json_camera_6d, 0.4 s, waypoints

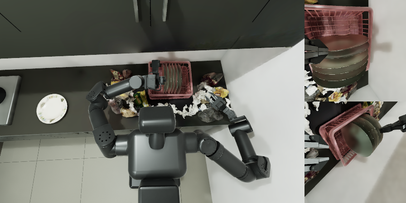R 403 -46 1091, -51 -65 57, 64 -73 -26, 22. L 82 -155 1088, 41 -17 90, 91 8 -40, 2. Camera 1238, 0 -30 -95
{"right": {"position": [0.403, -0.046, 1.091], "rotation": [-0.580, -0.230, -0.782, 0.637, -0.726, -0.259], "gripper": 0.022}, "left": {"position": [0.082, -0.155, 1.088], "rotation": [0.006, -0.983, -0.185, 0.913, 0.081, -0.400], "gripper": 0.002}}

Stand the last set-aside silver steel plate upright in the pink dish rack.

{"right": {"position": [0.403, -0.046, 1.092], "rotation": [-0.580, -0.230, -0.782, 0.637, -0.726, -0.259], "gripper": 0.022}, "left": {"position": [0.082, -0.155, 1.088], "rotation": [0.006, -0.982, -0.186, 0.914, 0.081, -0.398], "gripper": 0.012}}
